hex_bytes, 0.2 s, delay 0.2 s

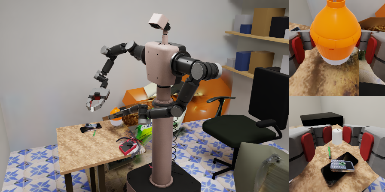R -395 747 1772, -14 22 -96, -99 3 15, 22. L -226 823 1799, -53 48 70, 81 2 59, 73. Base. Camera 912, 0 34 94, 100 0 0

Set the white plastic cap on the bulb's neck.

800800800800800800CC77C980B8197FD7EA811532800800800
